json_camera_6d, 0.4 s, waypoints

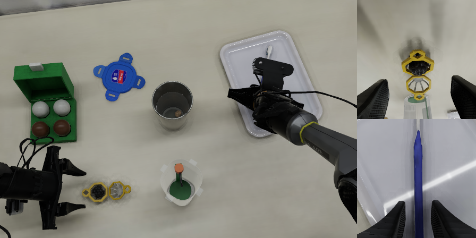R 198 -56 933, 11 -20 97, 97 23 -6, 25. L -215 151 842, 56 23 80, -5 -95 31, 63. Camera 914, 0 -31 -95
{"right": {"position": [0.198, -0.056, 0.933], "rotation": [0.211, -0.953, -0.217, 0.971, 0.230, -0.062], "gripper": 0.025}, "left": {"position": [-0.215, 0.151, 0.842], "rotation": [-0.826, 0.210, 0.522, -0.047, -0.950, 0.308], "gripper": 0.063}}

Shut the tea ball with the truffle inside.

{"right": {"position": [0.198, -0.056, 0.933], "rotation": [0.212, -0.953, -0.217, 0.971, 0.230, -0.063], "gripper": 0.026}, "left": {"position": [-0.193, 0.160, 0.875], "rotation": [-0.827, 0.209, 0.522, -0.047, -0.951, 0.306], "gripper": 0.063}}
